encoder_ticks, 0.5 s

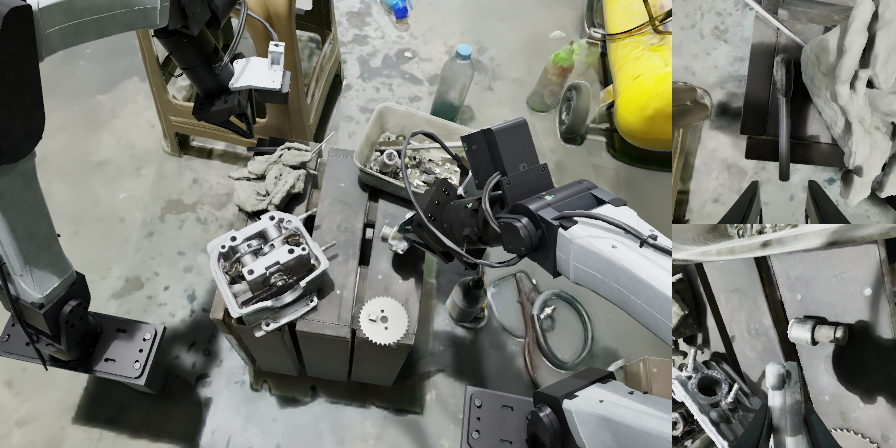R joints 34 70 37 -26 -21 58, 206 -100 82, 20 57 -80, -24 -76 -60, 15. L joints -15 110 80 -56 20 64, 343 161 63, -2 -34 -94, -98 -16 8, 23. Camera -106 -61 701, 44 9 -90, 19 -98 0
2430,2846,2474,1747,1807,2703,15,1879,3297,2963,1408,2271,2780,23

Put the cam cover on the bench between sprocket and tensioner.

2465,2812,2325,1961,1790,2783,0,1879,3297,2963,1408,2271,2780,24
